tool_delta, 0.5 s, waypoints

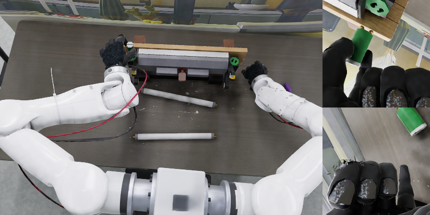R 438 1201 576, 25 97 6, 21 0 -98, 61, tips -23 -116 208, -14 -192 202, 2 -128 109, 15 -127 98, 24 -125 89. L -100 920 565, 65 46 60, -69 2 72, 18, tips -9 144 189, -4 166 183, -18 123 105, -6 123 92, 0 126 80. Camera 1253, 1 94 34, 100 -1 0

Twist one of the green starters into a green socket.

R501501501500500500502t500500500i500500500r500500500 L512500507500500500482t500500500i500500500r500500500
